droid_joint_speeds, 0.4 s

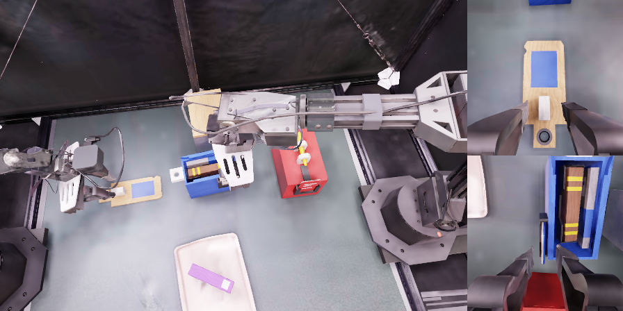R joints -15 13 -1 -3 76 159, 129 -59 153, 4 2 -100, 99 11 4, 22. L joints 47 -13 58 -43 27 78, 162 220 61, 2 -51 -86, -100 -4 0, 33. Camera -122 -38 732, 43 -6 -90, -14 -99 0

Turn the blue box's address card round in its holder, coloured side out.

[0.00, 0.02, 0.06, 0.00, -0.08, 0.00, 0.59, 0.00, 0.00, 0.00, 0.00, 0.00, 0.00, 0.39]
